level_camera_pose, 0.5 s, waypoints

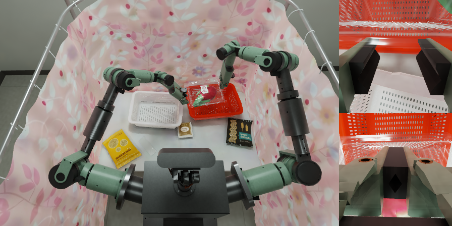R 300 1046 793, 1 100 3, 8 3 -100, 0. L 81 1139 764, 49 86 13, 15 6 -99, 37. Camera 1303, -2 87 50, 100 3 0
R575761448501600503508503400000 L520785441549586513515506401037

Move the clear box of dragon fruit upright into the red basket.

R594768452504600504508504400000 L542791445551584515517507402037
